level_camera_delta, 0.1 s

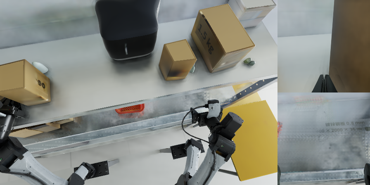R 322 762 207, -16 57 81, 98 3 17, 98. L -473 543 207, 3 5 100, 100 -3 -2, 3. Camera 983, 0 93 36, 100 0 0

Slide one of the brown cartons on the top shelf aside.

R500500500500500500501 L509491519503508502501
